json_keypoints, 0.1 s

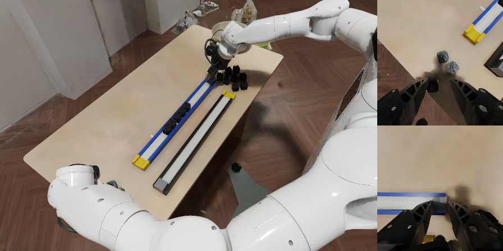R 571 -283 40, 37 3 -93, 7 -100 0, 33. L 496 424 63, 22 -21 -95, -68 -73 0, 46. Camera 117 498 799, 37 -50 -78, -80 -60 0
{"right": {"points": [526.6, -286.4, 151.5, 569.0, -256.8, 40.0, 572.9, -309.6, 40.0]}, "left": {"points": [469.2, 448.9, 176.8, 473.6, 399.8, 62.6, 518.1, 448.0, 62.4]}}

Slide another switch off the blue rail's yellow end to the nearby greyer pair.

{"right": {"points": [526.5, -286.1, 151.3, 569.5, -263.7, 39.8, 572.3, -302.4, 39.8]}, "left": {"points": [476.9, 420.3, 180.9, 474.2, 369.0, 66.6, 527.7, 416.5, 66.5]}}
